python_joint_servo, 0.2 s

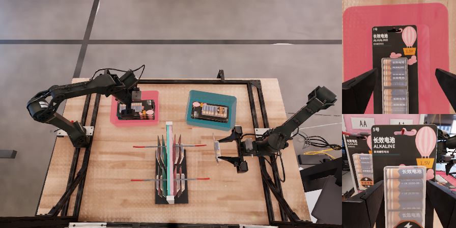R joints 40 43 12 28 38 -1, -92 -185 231, -3 100 -1, 100 3 4, 56. L joints 36 87 58 -46 8 33, 163 192 104, 5 -33 -94, -100 -4 -4, 79. Camera -312 -7 1026, 42 2 -91, 1 -100 -1
right.servo_j([0.703, 0.747, 0.217, 0.496, 0.665, -0.018])
right.gripper.move(0.056)
left.servo_j([0.630, 1.512, 1.019, -0.796, 0.145, 0.569])
left.gripper.move(0.079)

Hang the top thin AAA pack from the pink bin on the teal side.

right.servo_j([0.704, 0.773, 0.218, 0.534, 0.668, -0.014])
right.gripper.move(0.015)
left.servo_j([0.641, 1.540, 1.043, -0.820, 0.141, 0.583])
